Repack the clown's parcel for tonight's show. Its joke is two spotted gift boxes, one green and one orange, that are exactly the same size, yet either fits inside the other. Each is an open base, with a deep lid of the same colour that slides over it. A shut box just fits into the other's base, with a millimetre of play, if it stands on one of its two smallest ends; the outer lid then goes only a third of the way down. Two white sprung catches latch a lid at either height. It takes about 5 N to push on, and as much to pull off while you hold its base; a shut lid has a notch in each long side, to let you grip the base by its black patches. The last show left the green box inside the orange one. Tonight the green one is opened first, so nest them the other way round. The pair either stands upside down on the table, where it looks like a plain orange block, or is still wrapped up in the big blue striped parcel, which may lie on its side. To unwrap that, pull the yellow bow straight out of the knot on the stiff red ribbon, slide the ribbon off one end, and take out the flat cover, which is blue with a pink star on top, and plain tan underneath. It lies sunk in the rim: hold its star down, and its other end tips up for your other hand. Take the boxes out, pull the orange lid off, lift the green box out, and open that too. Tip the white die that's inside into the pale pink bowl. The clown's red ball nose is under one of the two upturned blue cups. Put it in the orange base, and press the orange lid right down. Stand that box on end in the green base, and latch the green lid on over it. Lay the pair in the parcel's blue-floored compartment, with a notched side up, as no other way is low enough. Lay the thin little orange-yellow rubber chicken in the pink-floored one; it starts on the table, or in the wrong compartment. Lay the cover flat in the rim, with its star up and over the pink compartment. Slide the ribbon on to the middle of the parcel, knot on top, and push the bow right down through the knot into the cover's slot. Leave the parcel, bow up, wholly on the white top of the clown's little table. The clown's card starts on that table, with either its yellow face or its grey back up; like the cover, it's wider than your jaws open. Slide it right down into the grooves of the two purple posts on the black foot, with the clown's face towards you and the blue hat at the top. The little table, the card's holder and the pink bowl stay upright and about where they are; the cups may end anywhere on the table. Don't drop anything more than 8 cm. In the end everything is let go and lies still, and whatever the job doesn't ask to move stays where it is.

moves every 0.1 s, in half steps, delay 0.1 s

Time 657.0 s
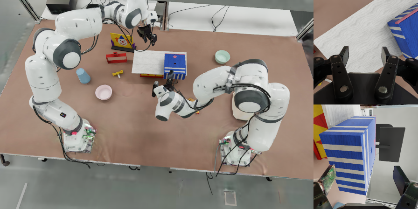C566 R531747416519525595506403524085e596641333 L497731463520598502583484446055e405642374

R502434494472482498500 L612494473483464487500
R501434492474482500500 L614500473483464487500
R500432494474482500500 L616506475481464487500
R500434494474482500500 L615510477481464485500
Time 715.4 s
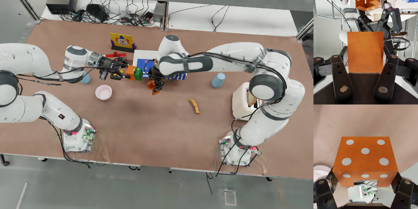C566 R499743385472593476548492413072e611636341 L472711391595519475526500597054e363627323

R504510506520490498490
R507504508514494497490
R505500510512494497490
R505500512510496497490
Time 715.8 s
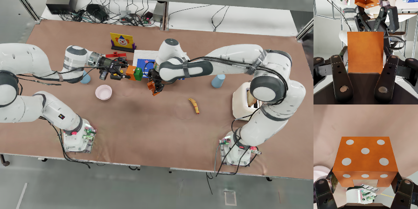C566 R499745385473594481550497414072e611635340 L472711391595519475526500597054e363627323

R503500510508496499490
R503500508508496499490
R503500508508496499490
R500500506508496499490
R500500506508496499490
R500500506508496499490
R500500506508496499490
R500500506508496499490
R502500506508496497490
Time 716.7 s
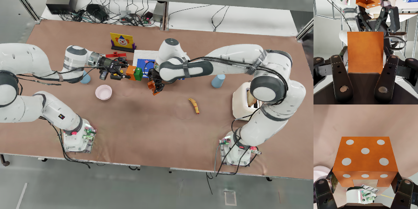C566 R499745386473595482551498414072e611635340 L472711391595519475526500597054e363627323

hold
hold
hold
hold
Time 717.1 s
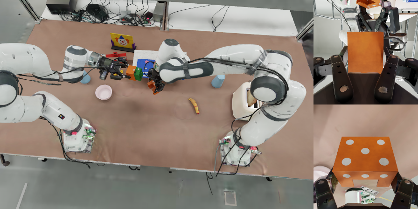C566 R500745386474595484553500415072e611635340 L472711391595519475526500597054e363627323

hold
R500514500514496497490
R500528502530490496490
R500538498540484493490
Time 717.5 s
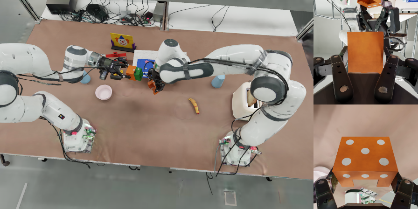C566 R500745387475596487555503416072e610635339 L472711391595519475526500597054e363627323

R502542494545482491490
R504542494545482489490
R506540500547484486490
R506540502545486483490
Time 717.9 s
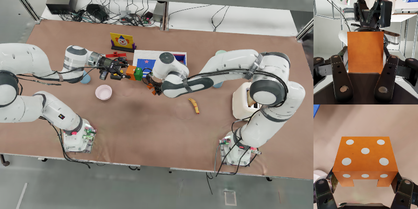C566 R499752387481598509564519426072e608635337 L472711391595519475526500597054e363627323

R506542504545488481490
R502544506543490479490
R498550506542490475490
R499556510540494469490
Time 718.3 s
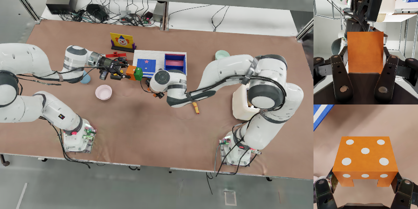C566 R501757386488594532573530438072e605635334 L472711391595519475526500597054e363627323

R495560512539496465490
R487560517537500461490
R481560519537502459490
R479560520537506457490
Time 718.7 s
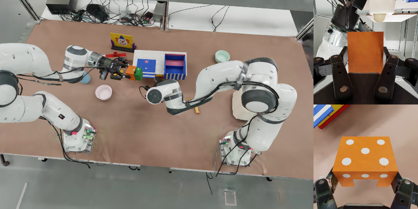C566 R504763385502586551580528448072e598639332 L472711391595519475526500597054e363627323

R480562522535508455490
R479562520533510453490
R479564520533510453490
R481564519533512453490
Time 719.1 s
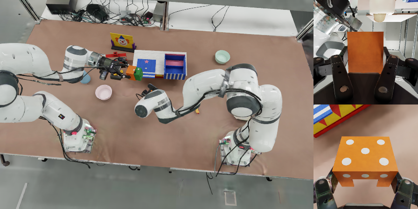C566 R504769386522574564585518450072e585648331 L472711391595519475526500597054e363627323

R483566517532512451490
R483578517530512450490e383662469
R483584515526510452490
R485574513519508462490
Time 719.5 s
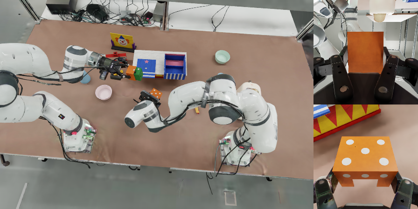C566 R504775387539556573585508448072e572663328 L472711391595519475526500597054e363627323

R489570509510508475490
R492560507505506484490
R497550508501506488490
R501542508499504490490
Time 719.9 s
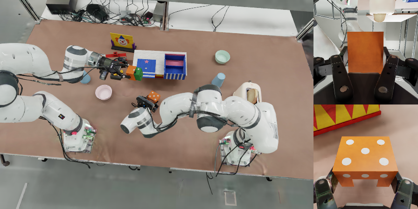C566 R502784388545546576585504447072e564677325 L472711391595519475526500597054e363627323

R502538504499504490490
R504534502499504490490
R504534502499504490490
R506536502499504490490
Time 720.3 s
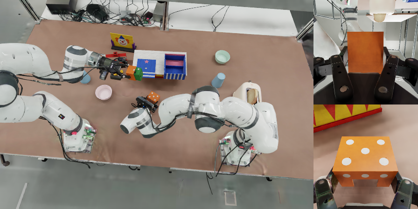C566 R502787388546546576585503447072e562681325 L472711391595519475526500597054e363627323

R506538502499504490490
R506536502499504490490
R506530502499504490490
R506526500499504492490
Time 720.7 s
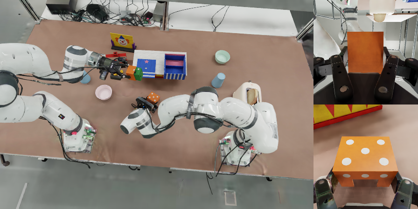C566 R502790388546545576585503447072e562683325 L472711391595519475526500597054e363627323

R508520499499504492490
R508518499499504492490
R508518499499504492490
R508518499499504492490
R508518499499504492490
R508518499499504492490
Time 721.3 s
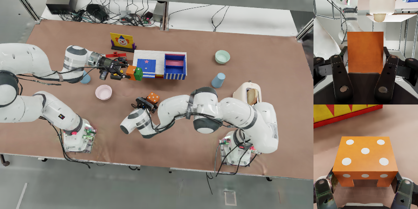C566 R501790388546545576585503447072e561684325 L472711391595519475526500597054e363627323

R508518499497502492490
R506516500498502494490
R504510498
R504504498
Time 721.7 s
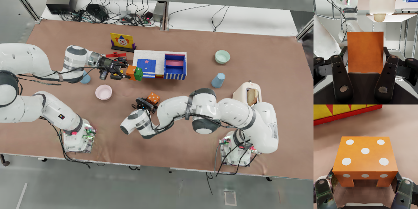C566 R502792389548544576585501447072e561686325 L472711391595519475526500597054e363627323

R502500496
R504500496
R504500496
R506502496
R506502496
R506502496
R506502496
R506502496
R506500496
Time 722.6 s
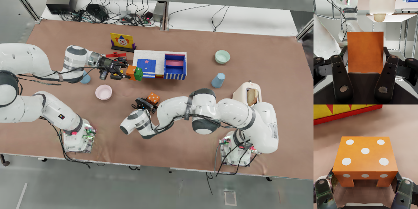C566 R502793389548544576584500446072e561687325 L472711391595519475526500597054e363627323

R504500498
hold
hold
hold
R500500500500502500514 L523500518506504498490
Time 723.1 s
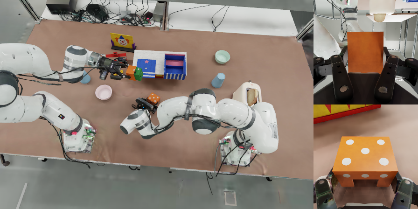C566 R502793388549544575584500446072e561687325 L472711391595519475526500597054e363626323

R500498500500500500513 L547498537514508493490
R500500500500500500513 L566500551521512492490
R500500500500500500509 L581506564525514490490
L590514569525516490490
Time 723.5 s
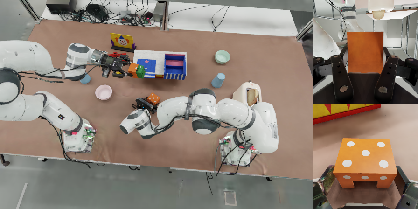C566 R502793388549544575584500446085e561687325 L476708394595518474527493596054e366626327

L591516567525518490490
R491492485 L591514565525520488490
R482484469 L591512565525520486490
R473478458 L587508566525518486490
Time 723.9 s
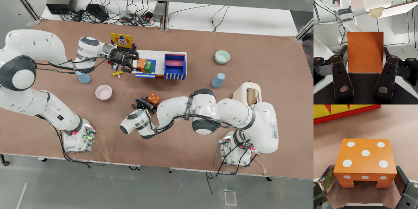C566 R502792388549544575584500446085e560687324 L488708403594518470533481592054e376625340

R470462454498500494500 L587508566525518486490
R473452456497502490500 L587506566525518484490
R477448464495502488500 L585506562525518484490
R489440483493504481500 L585508564525518484490
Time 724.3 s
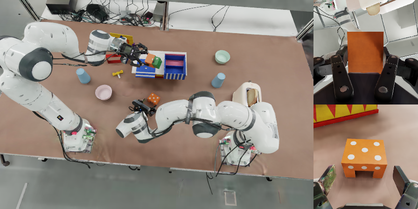C566 R498785381550542575584497446085e560687321 L500708412592517466538468587054e387628351

R500434500490504475500 L585508566525518484490
R509432513490504471500 L583508564525518482490
R514428521489504467500 L560510548517514487490
R516424525487504465500 L534512529511510489490
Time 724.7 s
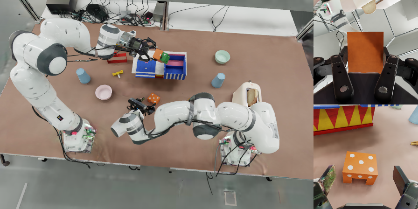C566 R498773380557537573582483445085e560687319 L512707420591516461542455579054e395632360

R514436525490504469500 L513512515506506494490
R514434529489502467500 L502508506504504494490
R516430531487500463500 L498504502502504494490
R512446527492498471500 L496504502502504494490
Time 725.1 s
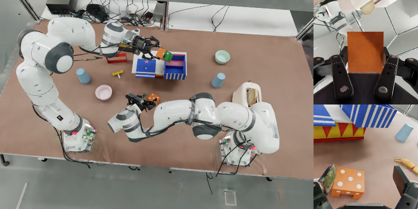C566 R501762382565530570576465445085e560687320 L515708423590516460542452577054e399634364

R510440531491496467500 L496504502502504494490
R511430535491492463500 L496504502502504496490
R513420539489488455500 L496504502502504496490
R513416541488486453500 L496504502502504496490
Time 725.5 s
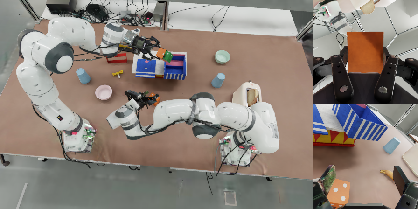C566 R504753385569524568568447449085e560687320 L515708423590516460542452577054e399634364

R515416541488484453500 L496506502
R517414539488482453500 L496506500
R521416539488478451500 L496506502
R525416536488476449500 L496506502
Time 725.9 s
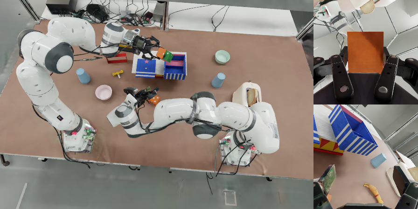C566 R505743389570513570555428458085e560685320 L515708423590515460542452577054e399634364

R527420536490474449500 L496508502
R529422534490472449500 L496508502
R527428534492470450500 L496508502
R525432534490466451500 L496508502
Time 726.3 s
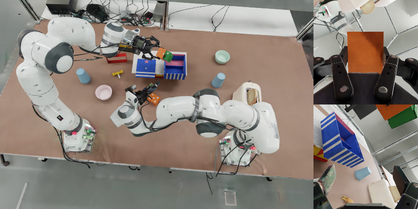C566 R508733392566502575538413468085e563678320 L515708423590515460542452577054e399635364

R525438536490464451500 L496508502
R525442534492464450500 L496506504
R525446534494462450500 L496504506
R525450532494460452500 L496502504
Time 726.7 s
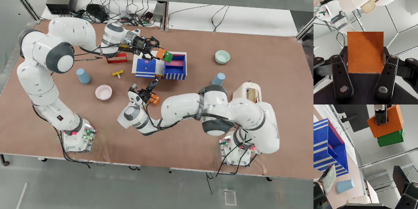C566 R510726396556491582519405476085e567668320 L515709422590515459543451576054e399635365

R522456530496458452500
R522458526498458452500
R522462524500458452500
R522468520500456452500
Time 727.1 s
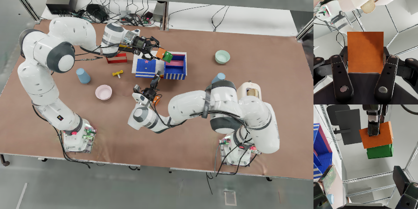C566 R513720401541480589499402479085e573659319 L515709423590514459543451576054e399635365

R521472518500456452500
R521476516501456454500
R517482509499464466500
R515484507500466470500
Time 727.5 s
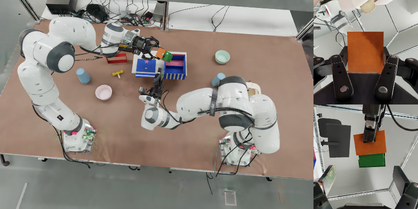C566 R515716404522471593481405475085e579651319 L515709423590514459542451576054e399635365

R510486503500466470500
R506486504500468470500
R510488503498468470500
R510488501498466470500
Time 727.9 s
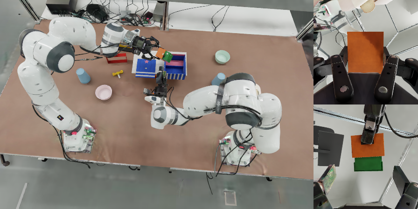C566 R516714407508466594470409470085e584646319 L515709423590514459542451576054e399635365

R510488499498466470500
R512492495496472476500
R509496491495480484500
R505500488493484490500
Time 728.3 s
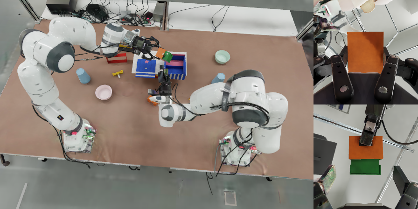C566 R517713409495465593462414465085e589642320 L515709423590514459542451576054e399635365

R499500486494486494500
R495502486494486496500
R495502488496486496500
R495502488496486496500
R495502488496486496500
R497502488494488496500
R497502488494488496500
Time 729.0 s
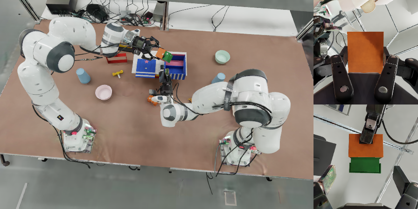C566 R518713408493465593461415465085e591641320 L515709423590514459543451576054e399635365

R501500490494490498500
R501500490496490498500
R499500490496490498500
R499502490496492498500
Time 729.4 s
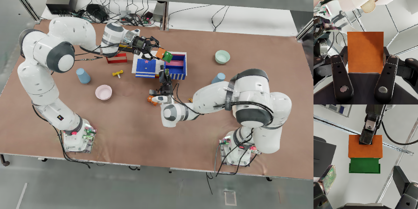C566 R518712408492466594461415465085e591640320 L515709423590514459543451576054e399635365

R499502492496492498500
R499502492496492498500
R499502492496492498500
R499502492496492498500
R499502492496492498500
R501500492496492498500
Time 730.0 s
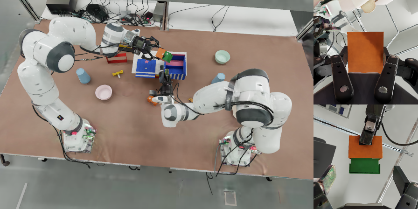C566 R517713408490466594461415465085e592640320 L515709423590514459543451576054e399635365

R504498494
R504498496
hold
hold
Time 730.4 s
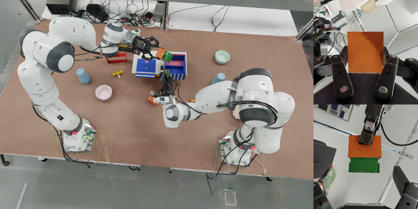C566 R518713407488467594461415465085e594639319 L515709423590514459543451576054e399635365

hold
hold
hold
R500500504
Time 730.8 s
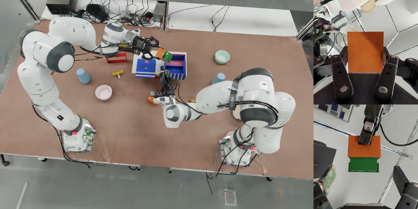C566 R518713407487468594462414465085e594639319 L515709423590514459543451576054e399635365

R500500504
hold
hold
hold
hold
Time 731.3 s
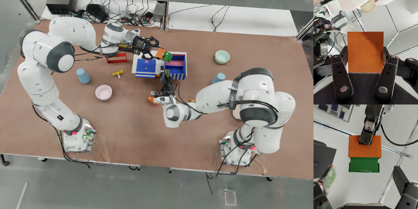C566 R518713407487468594461415465085e594639320 L515709423590514459543451576054e399635365

hold
R497496514
R496490528
R495486542
R494484551502502502500
R492484551
R491486543
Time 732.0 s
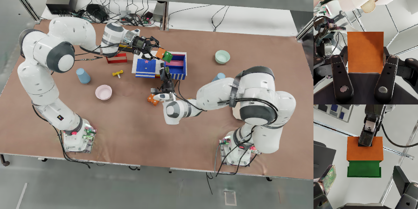C566 R518711412487467594462414465085e595638321 L515709423590514459543451576054e399635365

R489490535
R490494525
R490496521
R490496521502500500500
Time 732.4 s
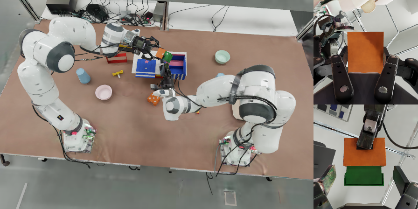C566 R517709417488467594463414465085e595638323 L515709423590514459543451576054e399635365

R490496523
R490496525
R492496525
R492498521
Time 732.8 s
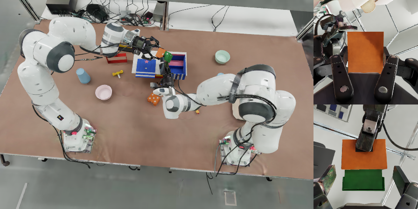C566 R517708419487467593463414464085e595638323 L515709423590514459543451576054e399635365

R491500515
R491502509
R490502507
R492502507
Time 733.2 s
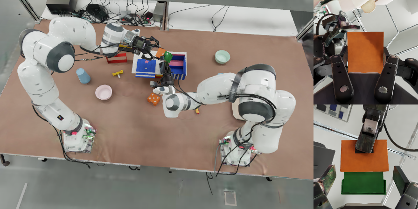C566 R517708420487467593463414465085e596638324 L515709423590514459543451576054e399635365

R492502507
R492502507
R492502507
R492502507
R492502505
R492504503
R492504501
R492506499
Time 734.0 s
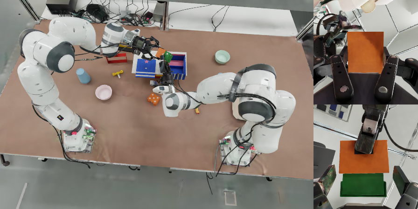C566 R517707421488467594464414465085e595638324 L515709423590514459543451576054e399635365

R492506499
R494506498
R494506498
R494506498
R494506498
R494506498
R494506498
R496504498
hold
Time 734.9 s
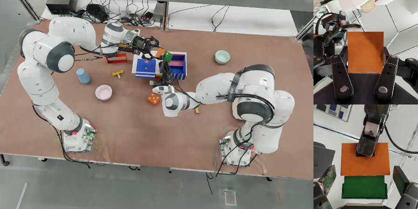C566 R516708421487467593463414464085e595639324 L515709423590514459543451576054e399635365

hold
R502496498
R502496498
R502496498500500500460
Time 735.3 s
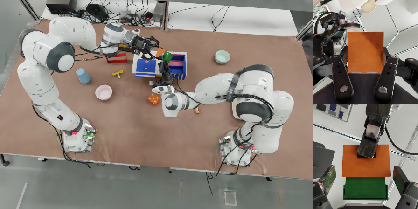C566 R516708421487467593463414464085e594639324 L515709423590514459543451576054e399635365

R502496498500500500460
R502496498500500500460
R502498498500500500460
R504498498500500500460
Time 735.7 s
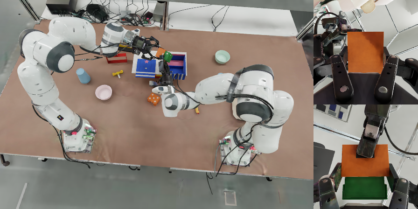C566 R516708421487467593463414464066e594639324 L515709423590514459543451576054e399635365

R504498498500500500460
R504498498500500500460
R504498498
R504498498
R504498498
R504498498
R504498498
R504498498
R504498498
R504498498
R504498498
R504498498
R504498498
R504498498
R504498498
R504498498
R504498498
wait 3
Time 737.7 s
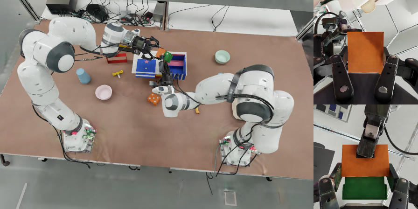C566 R516708421487467593463414464066e594639324 L515709423590514459543451576054e399635365

hold
hold
L498500502500500500531
L498500502500500500531
L498500502500500500531
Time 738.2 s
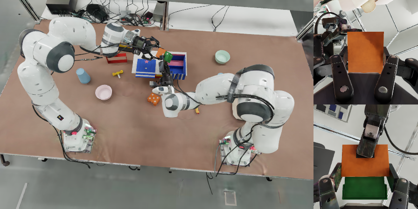C566 R516708421487467593463414464066e594639324 L515708423590514458543451576058e399635365

L498502504500498500524
R498496502 L498504506500498500512
R496496502 L498504506
R496496502 L500504504
